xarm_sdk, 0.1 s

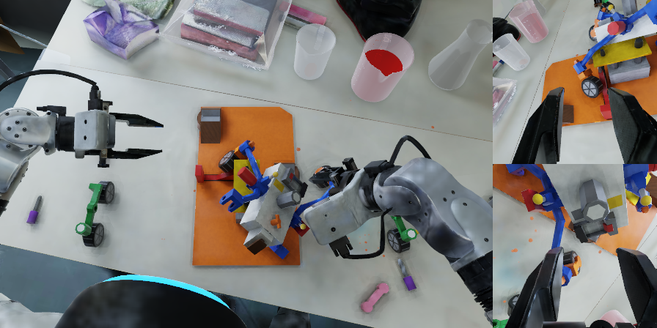R 269 -129 149, 20 47 -86, 67 58 47, 39. L 305 132 182, 28 -87 -40, -92 -12 -37, 31. Camera 83 -44 682, 37 6 -93, 16 -99 0
right.set_servo_cartesian([269.5, -128.9, 148.9, 151.6, -11.5, 137.1])
right.set_gripper_position(401)
left.set_servo_cartesian([304.5, 131.6, 181.5, -137.1, -57.1, -120.2])
left.set_gripper_position(319)

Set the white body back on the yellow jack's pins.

right.set_servo_cartesian([254.9, -106.1, 146.6, 147.5, -6.2, 154.1])
right.set_gripper_position(415)
left.set_servo_cartesian([304.6, 131.7, 181.5, -137.2, -57.0, -120.1])
left.set_gripper_position(329)
